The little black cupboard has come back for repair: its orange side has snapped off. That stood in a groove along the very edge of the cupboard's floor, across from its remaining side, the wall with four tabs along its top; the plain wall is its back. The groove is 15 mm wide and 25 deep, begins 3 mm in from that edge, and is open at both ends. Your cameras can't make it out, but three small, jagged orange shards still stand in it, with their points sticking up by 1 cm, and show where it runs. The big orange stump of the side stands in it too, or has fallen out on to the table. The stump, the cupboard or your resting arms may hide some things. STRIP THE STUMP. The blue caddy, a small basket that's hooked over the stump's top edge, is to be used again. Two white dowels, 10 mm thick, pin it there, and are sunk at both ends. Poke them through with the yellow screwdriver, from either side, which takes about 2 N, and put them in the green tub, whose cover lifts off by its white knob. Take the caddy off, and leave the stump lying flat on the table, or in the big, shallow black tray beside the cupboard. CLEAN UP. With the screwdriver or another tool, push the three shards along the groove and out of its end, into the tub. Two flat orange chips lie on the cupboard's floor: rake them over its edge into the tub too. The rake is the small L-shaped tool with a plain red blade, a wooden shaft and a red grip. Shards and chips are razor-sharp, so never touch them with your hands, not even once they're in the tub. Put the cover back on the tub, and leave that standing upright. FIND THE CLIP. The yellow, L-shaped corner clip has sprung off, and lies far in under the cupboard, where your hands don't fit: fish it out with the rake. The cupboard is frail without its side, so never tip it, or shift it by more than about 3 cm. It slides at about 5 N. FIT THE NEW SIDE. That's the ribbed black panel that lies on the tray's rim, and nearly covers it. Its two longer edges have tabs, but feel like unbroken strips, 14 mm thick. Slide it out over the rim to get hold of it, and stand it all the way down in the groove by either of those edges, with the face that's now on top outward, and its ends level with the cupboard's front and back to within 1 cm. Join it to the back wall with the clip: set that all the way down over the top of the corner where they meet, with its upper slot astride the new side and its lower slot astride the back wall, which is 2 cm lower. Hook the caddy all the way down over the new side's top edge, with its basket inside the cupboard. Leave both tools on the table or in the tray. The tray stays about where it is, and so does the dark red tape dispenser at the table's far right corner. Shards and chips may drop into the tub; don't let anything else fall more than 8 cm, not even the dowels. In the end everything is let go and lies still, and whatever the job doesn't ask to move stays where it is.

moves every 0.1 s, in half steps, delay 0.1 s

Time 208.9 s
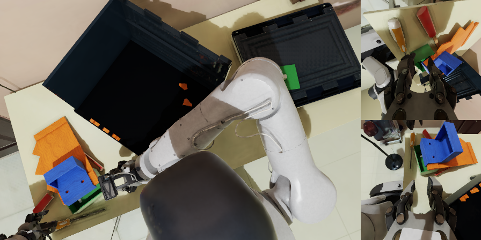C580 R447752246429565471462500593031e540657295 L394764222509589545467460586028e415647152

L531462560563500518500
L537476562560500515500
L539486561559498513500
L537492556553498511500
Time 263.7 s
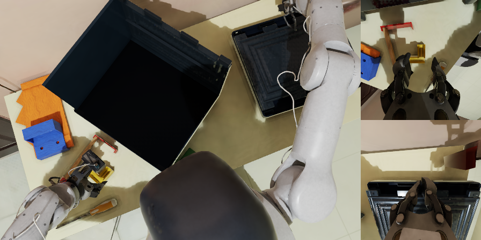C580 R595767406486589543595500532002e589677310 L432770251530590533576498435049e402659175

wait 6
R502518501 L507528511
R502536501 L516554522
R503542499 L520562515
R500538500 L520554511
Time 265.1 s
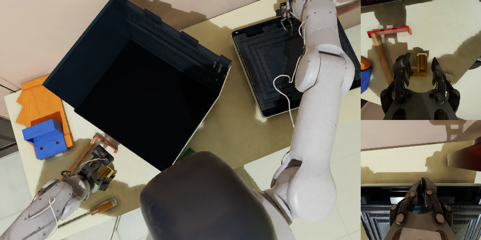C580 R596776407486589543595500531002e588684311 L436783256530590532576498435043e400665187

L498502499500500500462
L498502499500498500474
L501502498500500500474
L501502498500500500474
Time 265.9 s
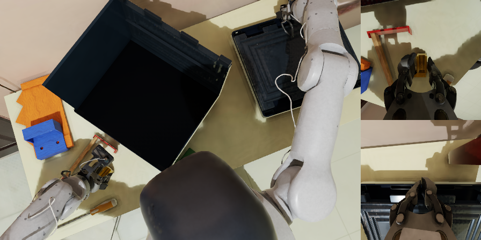C580 R596776404485589544595500532002e589680310 L436783256530590533576498435027e400665187

R521504442
R521504442
R521504440
R521504440
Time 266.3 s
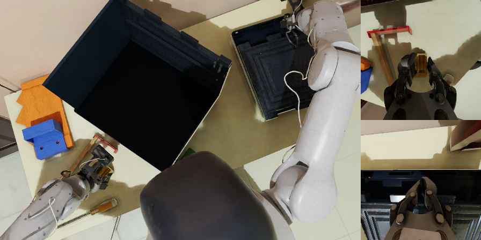C580 R600776394485588544595500532002e592670307 L436783256530590533576498435027e400665187

R521504442
R520502445
R516504457
R510504468
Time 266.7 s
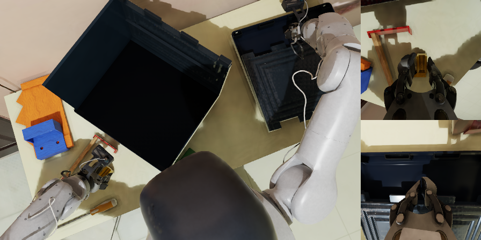C580 R603776385485589544595500531002e594664304 L436783256530590533576498435027e400665187

R506502483
R505502491
R502464501
R498424506
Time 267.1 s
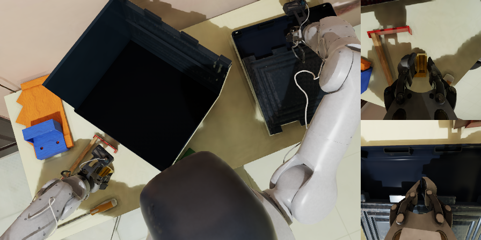C580 R604775382485589543595500531002e595661302 L436783256530590533576498435027e400665187

R505430453496514518540e542438446
R514460391493528535540e578438422
R525488350487536546528
R520486353489536549509
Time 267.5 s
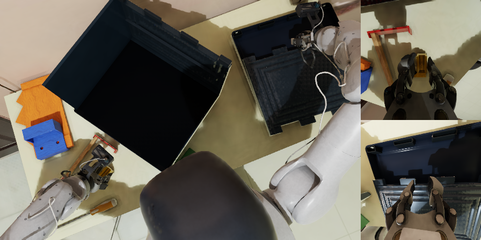C580 R606765365475588541597521516040e604650290 L436783256530590533576498435027e400665187

R523484356489538547500
R526486355489538547500
R528484355490538545500e553480412
R530486354488538544500e555488406
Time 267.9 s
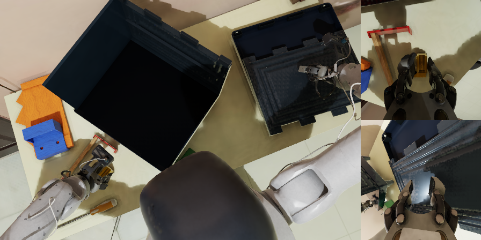C580 R610763339459580543587548493042e613644277 L436783256530590533576498435027e400665187

R523484358489538547500
R523486356490538545500
R527488357490538543500e543508411
R529490358488538542500e550516398
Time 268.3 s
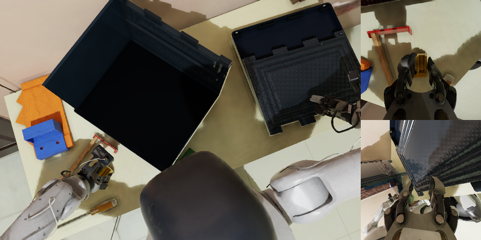C580 R614760310446568549562572469042e622644262 L436783256530590533576498435027e400665187

R524494400504540539500
R525508430513542531500
R521522469526544523500e550572352
R520528498535546515500e540594343
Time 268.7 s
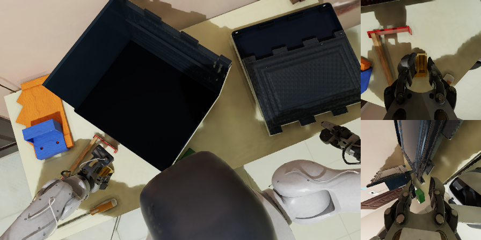C580 R620761291449551569530586459042e632654238 L436783256530590533576498435027e400665187

R517530514539548515500
R516532516539548515500
R515534513539548515500e486642361
R517532512540548513500e460656363
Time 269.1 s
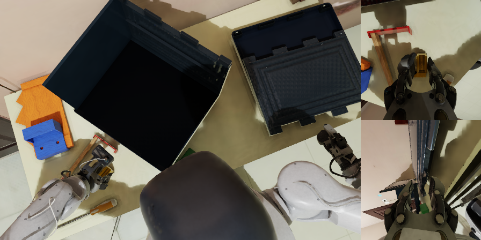C580 R623767293468529590515595474042e635672215 L436783256530590533576498435027e400665187

R518528510536544514500
R514524509530536512500
R509518505521524507500e442596439
R508514502515518507500e441576447
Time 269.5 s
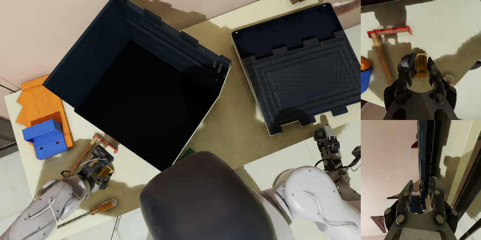C580 R626772295492507599504600494042e628696196 L436783256530590533576498435027e400665187

R508506501507512504500
R504502499502506501500
hold
hold
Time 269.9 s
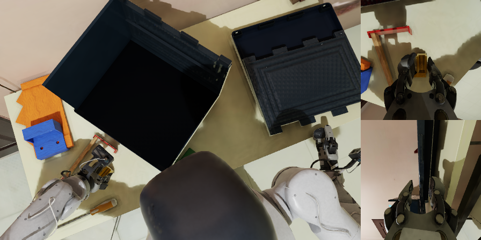C580 R627773295498502600502600498042e621704190 L436783256530590533576498435027e400665187

hold
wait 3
R489500528 L490450497506498494490
R480498555500504500500 L480400496514494490490
R483494566e473554493 L459388504528488484490
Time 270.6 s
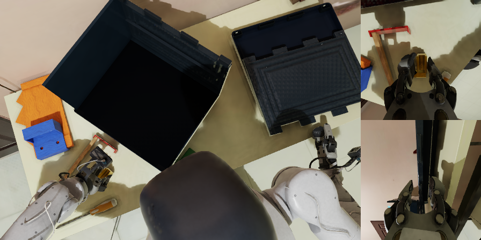C580 R626774298500503600502600497042e621706190 L435777254532588534577497436027e400666180

R491494560e474556496 L451404501535486477490e519600311
R504494552 L450426499533484477490e524558367
R502496547 L457430509532484479490
R499498535 L456444499523488488490
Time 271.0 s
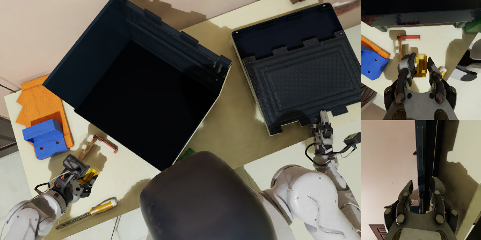C580 R625773309501503600501600497042e618715190 L428760254542573554581497442027e403673153

R498498525e489526503 L459458495517490493490e518444495
R500500513500500500460e482522496 L475472494510494495490
R503498503502502501460 L481484494506496496490
R501500498500500500471 L490492497
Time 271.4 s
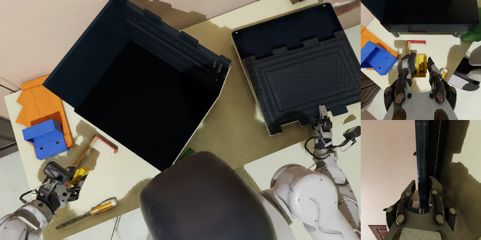C580 R624773314501502600502600498024e617718192 L422752254543564564584498446027e406664151

R500500500500500500482 L494498500
R500500500500500500482
R500500500500500500482
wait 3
R500472500
R500446500
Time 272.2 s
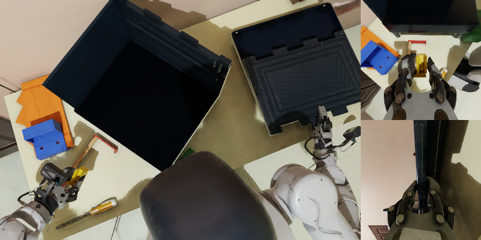C580 R624772314501503600501600497019e617717191 L421752253543563565585498447027e406664151

R503428505504494499490
R503426509504490499490
R508430521504480499490
R509432530507472498490e538466525
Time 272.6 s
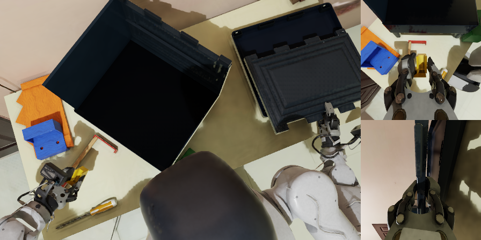C580 R625761315496502600500600498019e619710190 L421752253543563565585498447027e406664151

R514432536508468496490e541472534
R517430537507468498490
R516416541508464501490
R515406545510460503490
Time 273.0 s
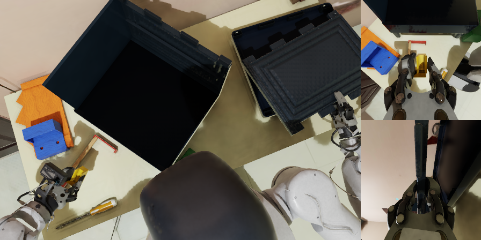C580 R628748321474499597499600501019e627704197 L421752253543563565585498447027e406664151

R509394549511458506490
R505390550511456506490
R495386549512456508490
R490384549511456510490
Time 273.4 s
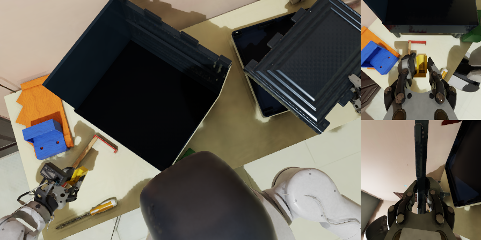C580 R629728329447491584492600505019e636701209 L421752253543563565585498447027e406664151

R477380545511456512490
R469378545511458512490
R454382540509458511490
R444384537508456513490
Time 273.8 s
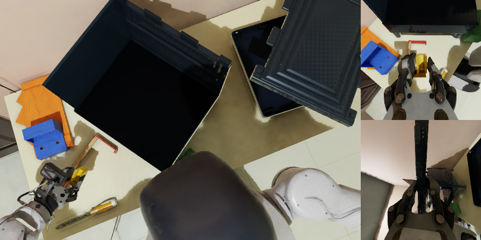C580 R624706336425482564482598506019e642700225 L421752253543563565585498447027e406664151

R426392529506456513490e510502585
R414400525505460510490e504502579
R400410516506462506490
R393418512504462506490
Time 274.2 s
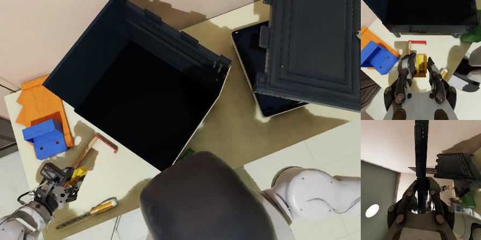C580 R609687341412475540474596501019e644699241 L421752253543563565585498447027e406664151

R383432504502464501490
R380442501503466499490
R375452496504468495490
R372460493504468493490
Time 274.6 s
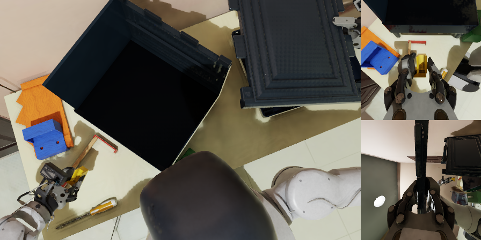C580 R587676342405476518475597496019e643697253 L421752253543563565585498447027e406664151

R371466488506468489490
R371470488507470485490
R370474486508472482490
R369474483511472478490
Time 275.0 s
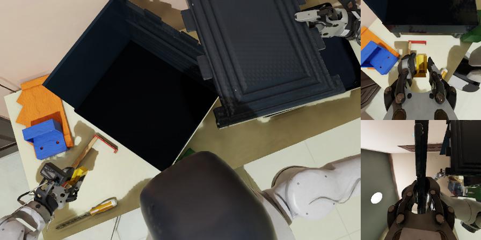C580 R563671341401486499486599494019e639695267 L421752253543563565585498447027e406664151

R372476480514472475490
R376476479517474474490
R389476479519476473490
R398476478522476469490
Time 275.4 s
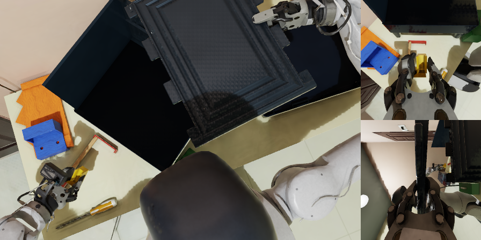C580 R539670338402508482507600502019e631691283 L421752253543563565585498447027e406664151

R409476475524476470490
R414476472524478470490
R425478472525480468490
R430482469527480469490
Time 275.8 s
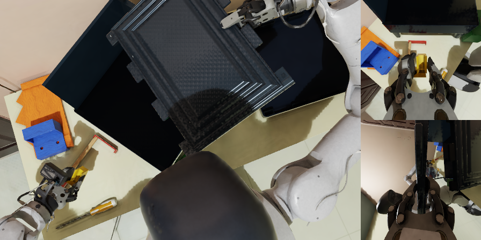C580 R522668334411535472530593520019e618684296 L421752253543563565585498447027e406664151

R431488465529482469490
R433494462529482469490e447410508
R434500456529484467490
R437504454531484468490
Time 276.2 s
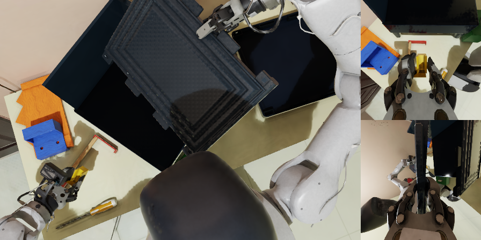C580 R510669328425559471546579541019e606671301 L421752253543563565585498447027e406664151

R429518446533484469490
R423530439533482469490
R419542432530482472490
R416548429527484475490e433440487
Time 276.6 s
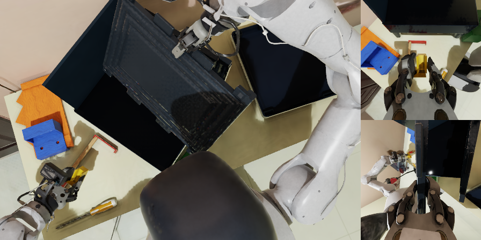C580 R494675317445581481556553564019e594656300 L421752253543563565585498447027e406664151

R421552433521486480490e438448484
R429550439518488485490
R433550447514490490490
R435552448509490490490
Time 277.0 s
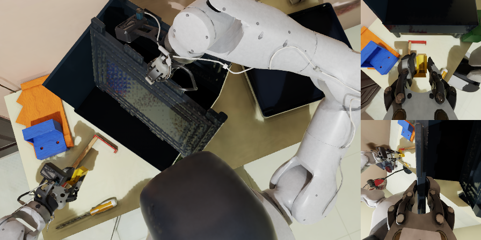C580 R481684307454588488556539573019e583650299 L421752253543563565585498447027e406664151

R435550448506490494490
R436548450504490495490e439488493
R445542457503492497490e446490493
R452536466503494497490
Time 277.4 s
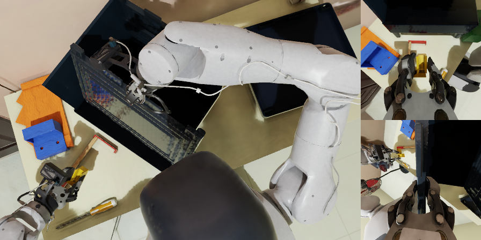C580 R469693298458590489554534577019e572648299 L421752253543563565585498447027e406664151

R464526476
R473518479501496498490
R486506491
R493500496
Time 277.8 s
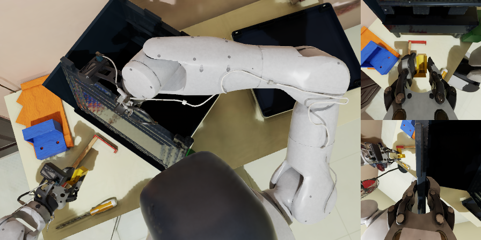C580 R463699294460591490552532579019e566648298 L421752253543563565585498447027e406664151

R496496499
R496496499
R496496499
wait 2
R496502499
R495506496
R496508494
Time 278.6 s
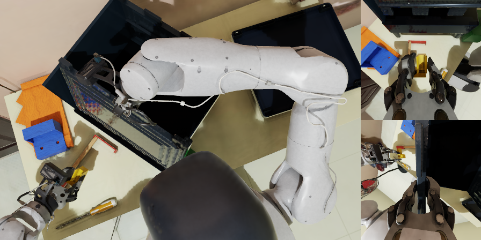C580 R462699293460591490552532579019e565648298 L421752253543563565585498447027e406664151

R496508494
R496508494
R496510494
R496510494
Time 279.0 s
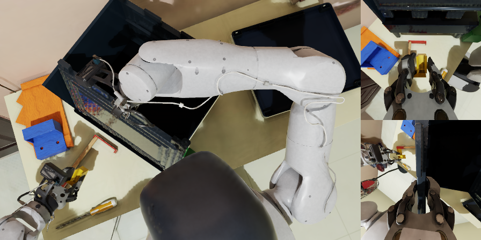C580 R461700293460591490552532579019e564649299 L421752253543563565585498447027e406664151

R497508495
R497508497
R495508496
R496510494498500499490
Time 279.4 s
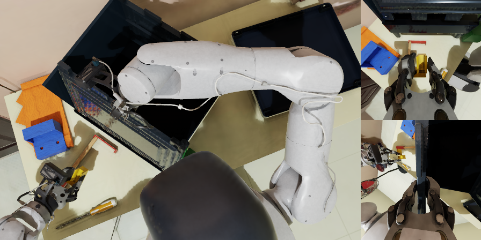C580 R460702292460591490552532579019e564649299 L421752253543563565585498447027e406664151

R497508495
R499508497
R501510498
R501508498
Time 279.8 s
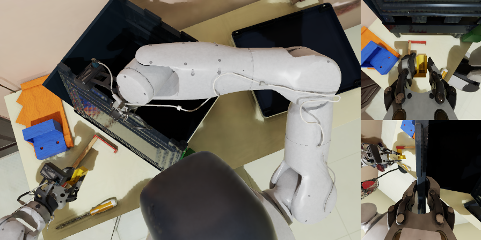C580 R460703292460591489552532579019e563650299 L421752253543563565585498447027e406664151

R501508498
R502510501
R502508501
R502508501
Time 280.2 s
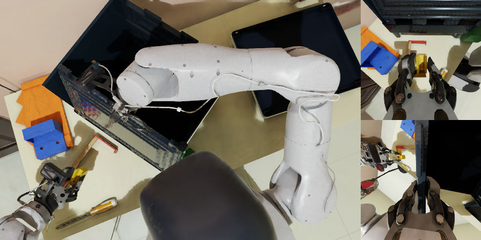C580 R460705291460591489552532579019e563650300 L421752253543563565585498447027e406664151

R501510503
R500500500
hold
hold
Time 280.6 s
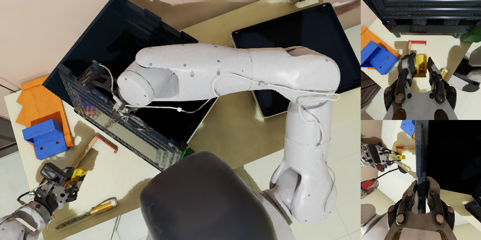C580 R459705292460591489552532579019e563651300 L421752253543563565585498447027e406664151

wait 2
R503502505
R505502510
R508504513
R510504516
R499502502505500497490
R488500486510500495490
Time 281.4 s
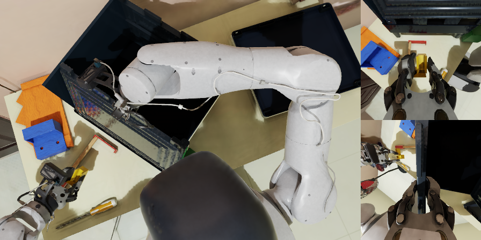C580 R460705293461591489552532579019e563650300 L421752253543563565585498447027e406664151

R481498475515498492490
R481498475515498492490
R481500475515498492490
R481502475515498492490
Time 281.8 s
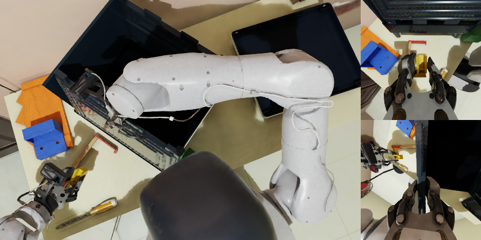C580 R458705288465594496553523581019e557647296 L421752253543563565585498447027e406664151

R483502480511498493490
R488502486508500494490e478478470
R494502494e490482480
hold
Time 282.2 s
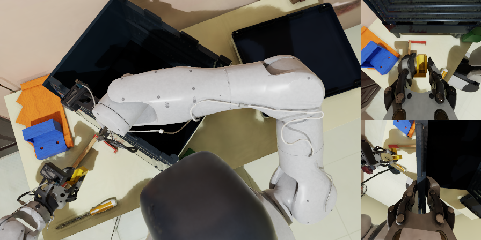C580 R455706284470595502554515583019e552644291 L421752253543563565585498447027e406664151

R499500504
R499500504
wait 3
R494502494504498499490
R488504486507498498490
R486506479508500496490
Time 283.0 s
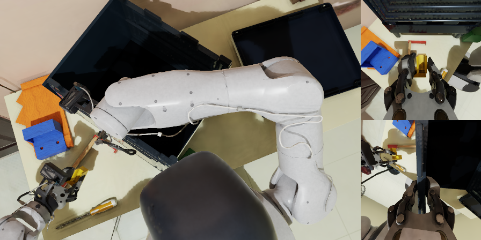C580 R454706284470595504554513583019e550642289 L421752253543563565585498447027e406664151

R485506476508500494490
R489504482506498496490e480484470
R493504489e489484475
R489504503
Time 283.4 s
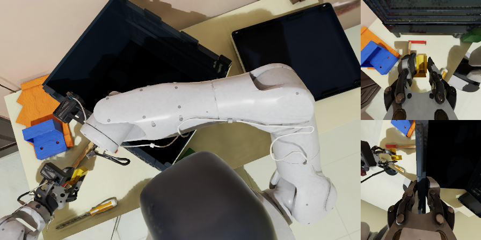C580 R452707280473596508554508584019e546641285 L421752253543563565585498447027e406664151

R482506509
R479506512
R481508513
R489512507
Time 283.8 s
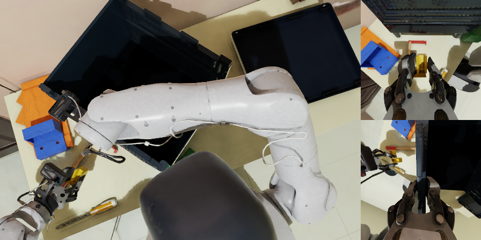C580 R448708282473596508554508584019e543641283 L421752253543563565585498447027e406664151

R495516503
R501512498e500496494
R503508497e501494492
R503508497
